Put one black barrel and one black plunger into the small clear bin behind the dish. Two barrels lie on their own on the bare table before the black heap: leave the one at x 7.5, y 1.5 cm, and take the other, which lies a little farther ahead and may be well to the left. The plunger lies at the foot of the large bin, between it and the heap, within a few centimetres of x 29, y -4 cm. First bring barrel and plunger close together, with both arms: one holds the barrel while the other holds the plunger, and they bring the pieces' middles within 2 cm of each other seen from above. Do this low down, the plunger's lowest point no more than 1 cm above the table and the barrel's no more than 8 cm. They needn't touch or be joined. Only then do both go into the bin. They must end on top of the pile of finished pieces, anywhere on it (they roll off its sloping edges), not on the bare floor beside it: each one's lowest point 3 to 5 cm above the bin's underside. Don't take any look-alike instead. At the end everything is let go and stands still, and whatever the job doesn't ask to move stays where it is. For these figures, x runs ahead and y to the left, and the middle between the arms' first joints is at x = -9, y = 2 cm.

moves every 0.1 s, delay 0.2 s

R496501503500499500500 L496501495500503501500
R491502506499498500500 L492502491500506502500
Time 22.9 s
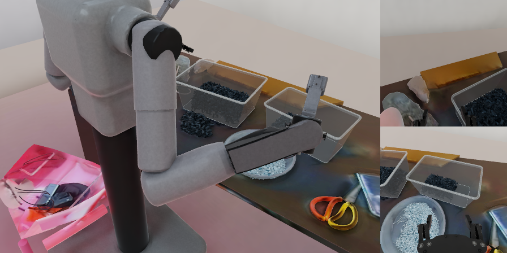C537 R584648440533558575591503458070e486631375 L497644573569557545555498417070e387637505

R484504511499497500500e492491486 L484505485500510503495
R479505513498496500500e491488482 L480506480500514504495
R472509515496493501493 L475508477500516506492e449469522
R469508519497493500493 L473508475500517506495e449462524
R467509521498493500492 L472509475500518507493
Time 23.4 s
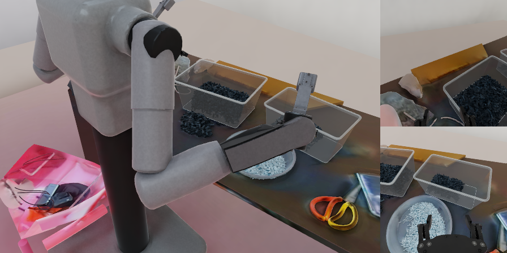C537 R578649445529559575593502462069e484628372 L492645565574560531540499408066e376632509

R466509522498493501495e489491489 L472510474500518507495
R466510522497493501493e492489487 L473509475501517506493
R466512521496493500495 L473510474500517506495
R467512521496493500494 L474513475500517507493
R467512522497494501500 L475514476501518507495
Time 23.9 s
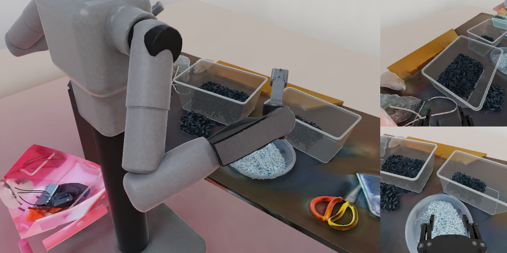C537 R560654456519563575597500475057e479626368 L478649549574567504505501400055e355611519

R468514522497494501494 L478516477501518506494
R468515522496494501495 L479519479501517506500
R469516522496495501494 L481521480502517507494
R469516522496495500500 L482523481502517506495
R469518522496495501494 L484524481502518506493
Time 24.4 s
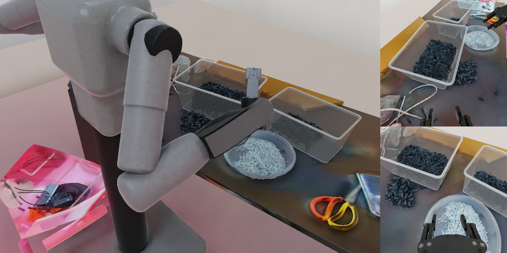C537 R546661466512568572599500484049e476625368 L469656538566574485476502403047e348597525

R469518523496495501495 L484526481502518507495e509479526
R471517523496495501494 L486524482503518506494
R472516522496495501500 L485524482503518506500
R476514519497496501495 L486522483502516505495
R479513517497497500500 L488520485502515505500
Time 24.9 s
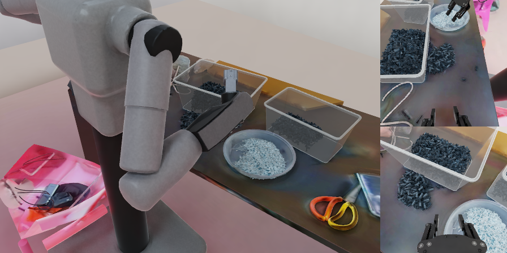C537 R530671477505574567600500492040e477627370 L461669527549581468443502418037e352588536

R485510513498498500500 L492515489502512504500
R488507510499498501500 L497510493501509502500
R495504504 L499505497500504500500
R498501502
hold
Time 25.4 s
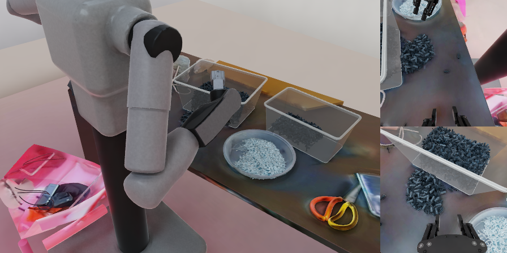C537 R523675483502577564600501496037e479629372 L457676522537585462429500430034e356590540

hold
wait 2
Re512495492
Re524489485
R501501498e531485483
R501501498e531484484
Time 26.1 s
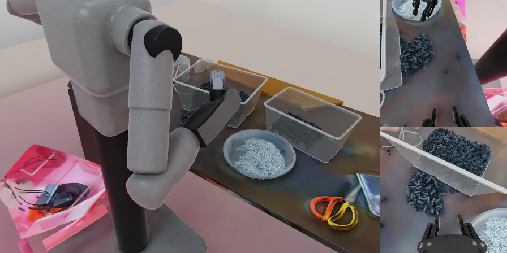C537 R523675483502576565600501495037e482628371 L457676522538585462429500430034e356590540

R500501498e531483486
R500501498e531482488
R500501498e532481490
R501501498e532480492
R501501498e532479494
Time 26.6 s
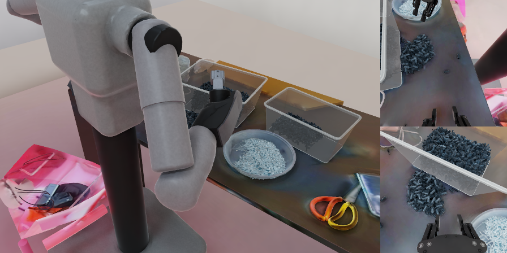C537 R523675483502576565600501495037e497620364 L457676522538585462429500430034e356590540

R501501498e531479496
Re531478498
Re531477500
R502501499e531477502
R502501499e530476504
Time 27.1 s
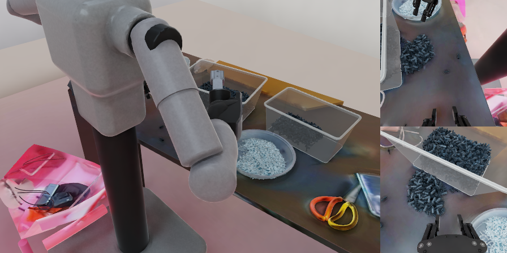C537 R523675483502576565600501495037e512610362 L457676522538585462429500430034e356590540

R502500499e529475506
R502500499e528475507
R503500499e527475509
R504500499e526474511
R504499499e525474513
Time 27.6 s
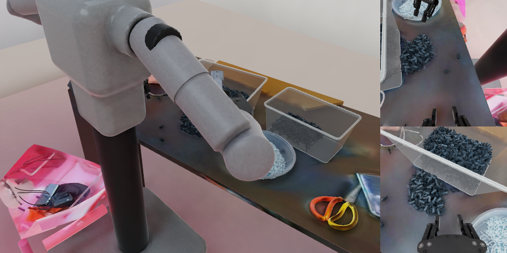C537 R522676483502576565600502496037e526598365 L457676522538585462429500430034e356590540

R505498500e524474515
R506497501
R507496503
R504498501
hold
